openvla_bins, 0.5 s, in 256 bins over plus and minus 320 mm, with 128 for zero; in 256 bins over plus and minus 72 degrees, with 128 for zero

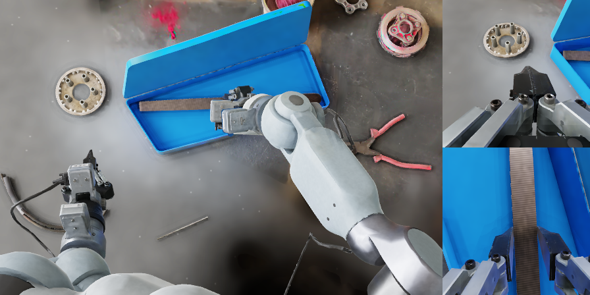R 9 -94 1445, -36 -17 92, -4 -98 -20, 25. L -252 12 1308, -8 -68 72, 99 -11 2, 0. Camera 1430, 0 -18 -98

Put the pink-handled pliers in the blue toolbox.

128 127 127 128 127 128 89 128 128 128 128 128 128 0
